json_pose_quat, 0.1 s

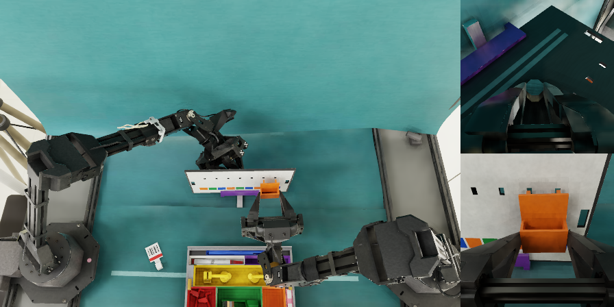R 160 -82 105, 99 6 -14, 6 -100 1, 47. L 219 -2 107, -46 -63 -62, 0 -70 72, 17. Camera -147 -4 1031, 42 3 -91, 2 -100 -2
{"right": {"position": [0.160, -0.082, 0.105], "rotation": [0.015, -0.753, -0.025, -0.657], "gripper": 0.047}, "left": {"position": [0.219, -0.002, 0.107], "rotation": [0.377, 0.895, -0.094, -0.218], "gripper": 0.017}}

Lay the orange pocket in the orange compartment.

{"right": {"position": [0.156, -0.081, 0.104], "rotation": [0.019, -0.754, -0.024, -0.656], "gripper": 0.035}, "left": {"position": [0.225, 0.003, 0.104], "rotation": [0.372, 0.899, -0.086, -0.216], "gripper": 0.000}}
